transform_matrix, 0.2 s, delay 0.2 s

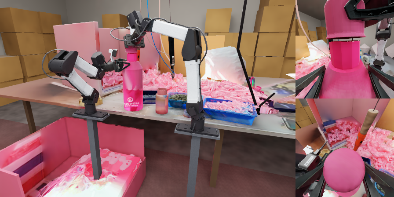R 202 120 402, 69 58 -43, 64 -77 -2, 69. L 199 141 303, 32 -93 18, -94 -33 -2, 96. Camera -813 -326 447, 90 30 -32, 32 -95 0
right matrix: 0.346 0.636 0.690 0.202 0.261 -0.772 0.580 0.120 0.901 -0.021 -0.433 0.402; gripper: 0.069
left matrix: -0.078 -0.944 0.321 0.199 0.167 -0.330 -0.929 0.141 0.983 -0.019 0.184 0.303; gripper: 0.096

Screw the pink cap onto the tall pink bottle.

right matrix: 0.337 0.636 0.695 0.203 0.255 -0.772 0.583 0.115 0.906 -0.019 -0.422 0.400; gripper: 0.028
left matrix: -0.054 -0.944 0.325 0.200 0.164 -0.330 -0.930 0.141 0.985 0.003 0.173 0.298; gripper: 0.089
